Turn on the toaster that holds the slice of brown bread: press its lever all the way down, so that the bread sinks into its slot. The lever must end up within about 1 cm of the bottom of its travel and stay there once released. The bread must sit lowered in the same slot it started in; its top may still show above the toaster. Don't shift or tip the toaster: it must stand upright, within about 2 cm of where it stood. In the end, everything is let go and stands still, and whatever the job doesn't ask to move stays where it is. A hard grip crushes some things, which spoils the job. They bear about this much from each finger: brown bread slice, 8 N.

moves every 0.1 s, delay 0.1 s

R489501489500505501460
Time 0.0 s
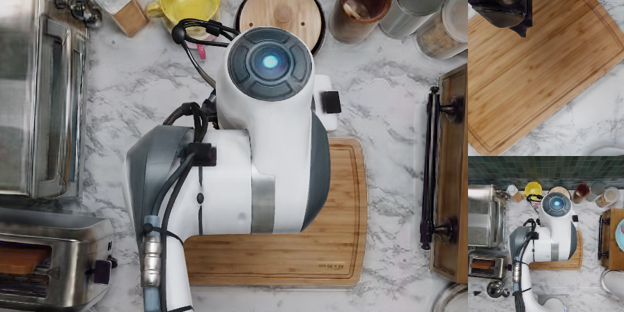C588 R503703257497599487580494440083e508608148

R479503479500511502460
R474503474500512503460
R476503475500512503460
R476505477500512503460
R475505478500512503460
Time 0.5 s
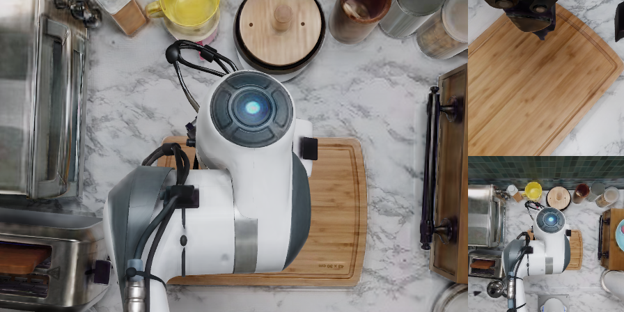C588 R492704246491599486567496426047e507606140

R474505477500512503460
R475505477500512503467
R475506478500512502477
R474507478500512503486
R474507479500512503500
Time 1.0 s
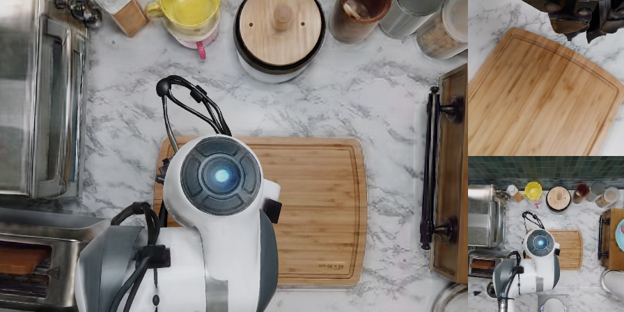C588 R478707234483598488549498413002e507604128

R475508479500512503500
R473507479500512502500
R473508479501512503500
R474508480501512503500
R475509480500512503500
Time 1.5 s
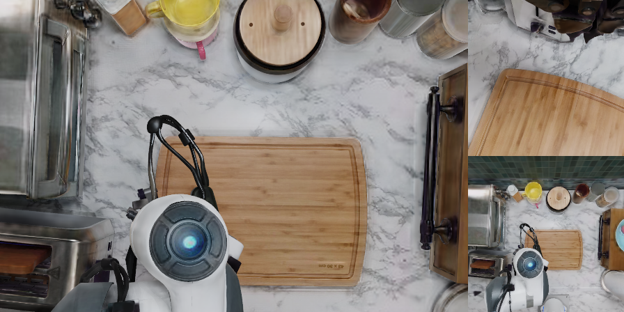C588 R464711223476597493528500404000e506604118

R473509481500512503500
R473509482500512503500
R474509481500512502500
R476508483500511502500
R479508486500509502500
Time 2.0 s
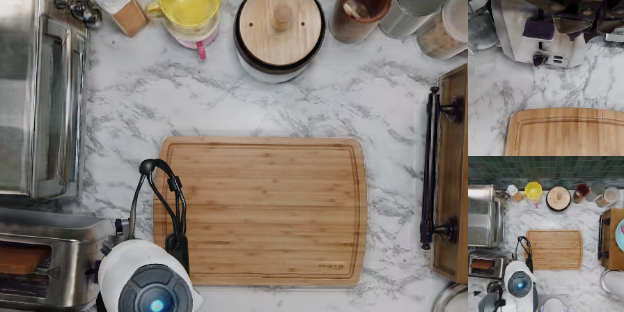C588 R450715214470595498506499400000e506605109

R485507489500507502500
R492503494501504501500
R493502496501504501500
R492502495500504501500
R491504494500503501500
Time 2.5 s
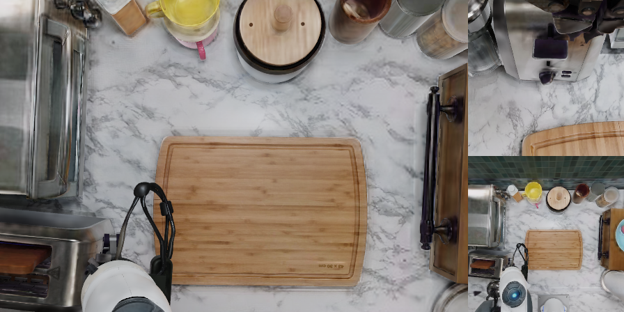C588 R443718209468595501496499400000e506606105

R493503495500503501500
R494502496500503501500
R494501496500503501500
R494502496501503500500
R495502496501503500500
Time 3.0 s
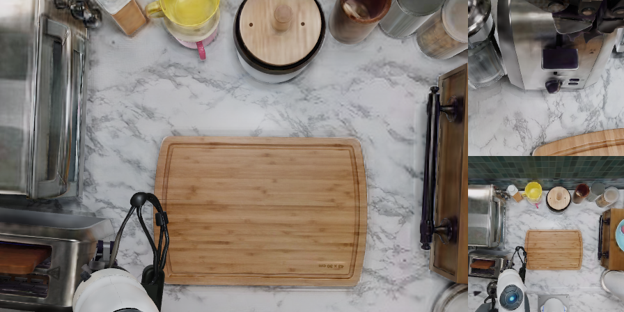C588 R440719207467594502490499400000e506607104

R497501497
hold
hold
hold
R501509496
R502518492
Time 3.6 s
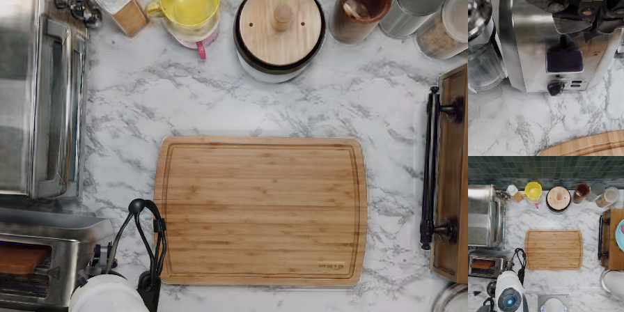C588 R439720206467594503488499401000e506607103

R501523493
R500522497
R499521500
R499522500
R498523500
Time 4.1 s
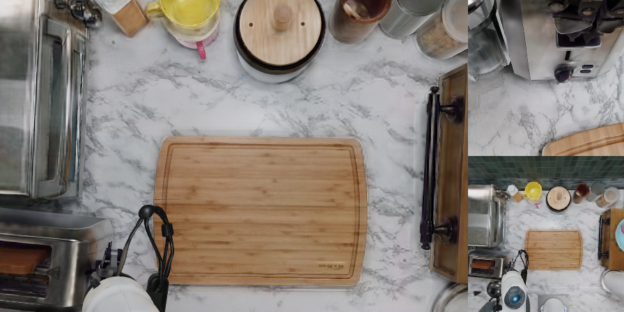C588 R440731204467594503488499401000e505606107

R498524500
R499516500
R499513500
R499512500
R499515499
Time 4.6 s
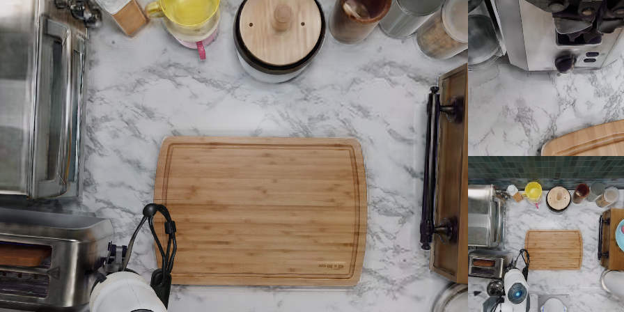C588 R440739204467594503488499401000e504605114

R499514500
R499509500
R499509500
R499507499
R499507499
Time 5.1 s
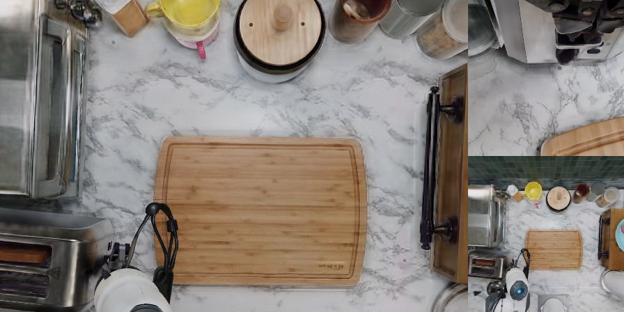C588 R440745204467594503488499401000e502605119

R499507499
R499509499
R499507500
R499503500
hold
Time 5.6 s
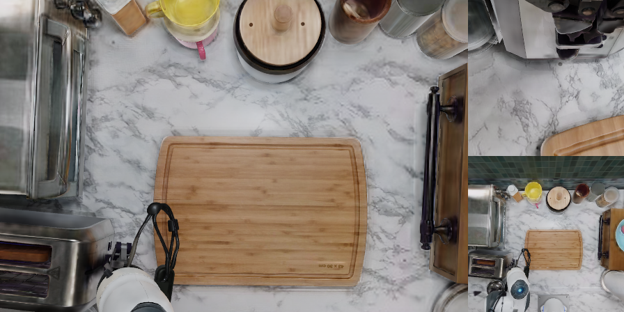C588 R440747204467594504488499401000e502605121

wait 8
R503488499
R506474499
R511455499500500500540
R515448497500500500540
R521448497499500500540
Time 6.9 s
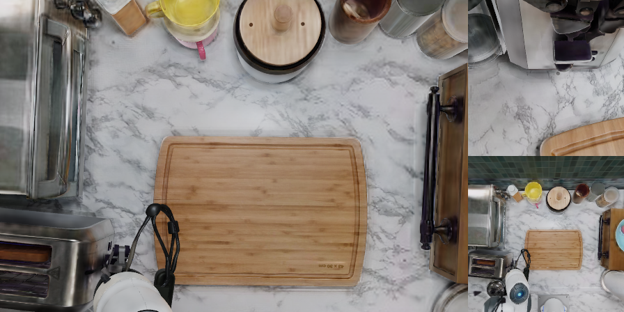C588 R441735204466594504489500401007e505605111

R525449497499500499540
R517470499499500499540
R507491499500500499540
R501505500500501499540
R501500501501501500536
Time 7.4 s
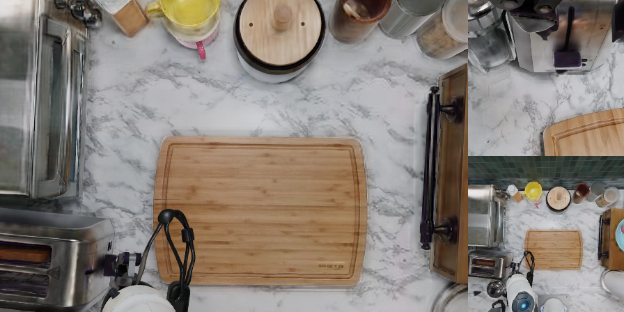C588 R448720203466594502489499401052e508609095

R501496500501500500527
R501497500500500500518
R502500499500500500509
hold
hold
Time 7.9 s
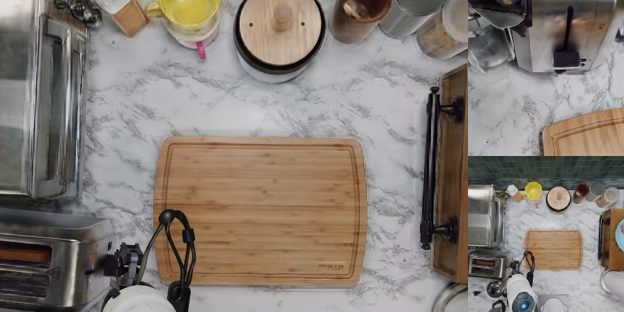C588 R448720203466594503489499401083e508609095

hold
hold
hold
hold
hold
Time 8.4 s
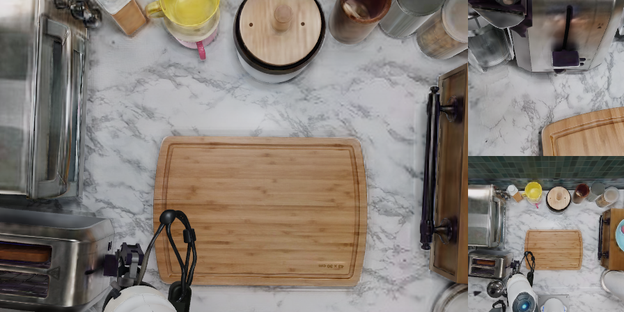C588 R448720203466594503489499401083e508609095

hold
hold
hold
hold
hold
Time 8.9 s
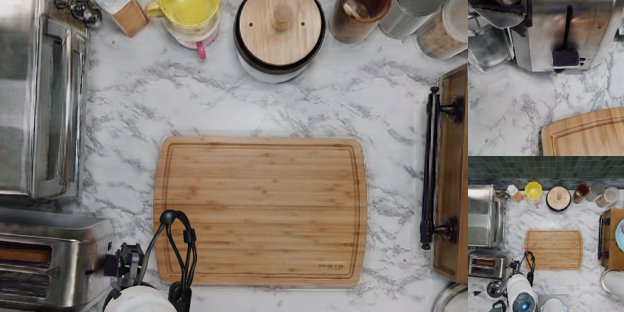C588 R449720203466594503489499401083e508609095

hold
hold
hold
hold
hold
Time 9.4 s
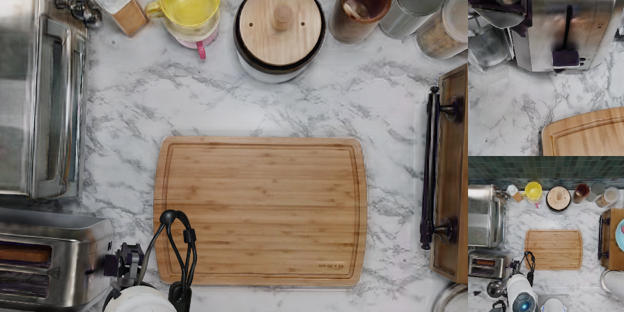C588 R449720203466594503489499401083e508609095

done
